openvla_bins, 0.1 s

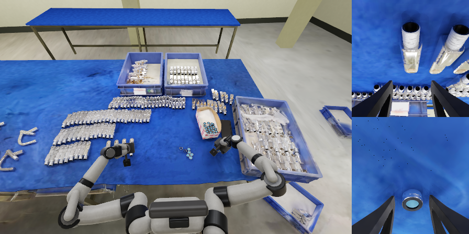R 326 244 1096, 4 60 80, -62 -61 49, 41. L -322 210 1028, -9 11 99, -99 11 -10, 45. Camera 1013, 2 -63 -77

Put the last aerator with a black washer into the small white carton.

128 128 128 128 129 127 0 128 128 128 128 128 128 131
